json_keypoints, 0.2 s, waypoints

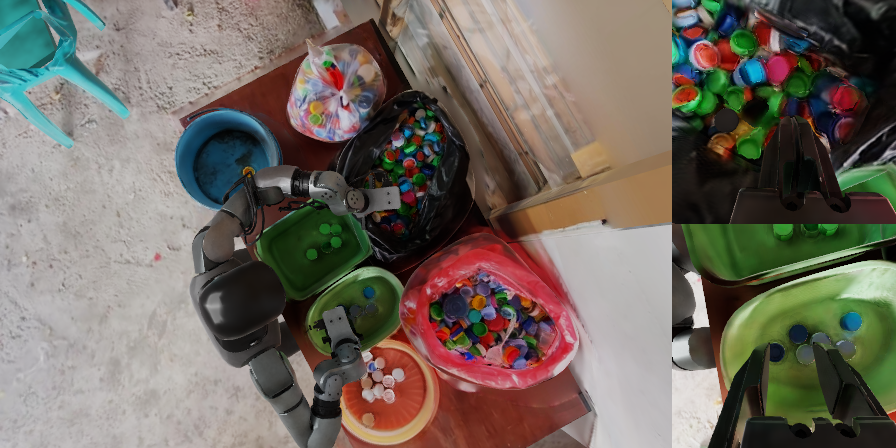R 152 -134 114, 6 47 -88, 98 -18 -2, 34. L 386 57 118, 54 -25 -80, -41 -91 1, 0. Camera 214 -11 1454, 4 6 -100, 88 -48 0
{"right": {"points": [144.6, -190.1, 220.4, 125.8, -129.3, 115.1, 178.7, -138.9, 113.9]}, "left": {"points": [321.5, 86.5, 214.4, 382.4, 47.4, 118.2, 390.5, 65.7, 118.0]}}

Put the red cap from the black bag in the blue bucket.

{"right": {"points": [143.3, -188.7, 221.2, 125.4, -128.9, 115.1, 179.0, -138.9, 114.4]}, "left": {"points": [323.1, 87.7, 213.7, 385.6, 50.4, 117.8, 393.4, 68.8, 117.8]}}
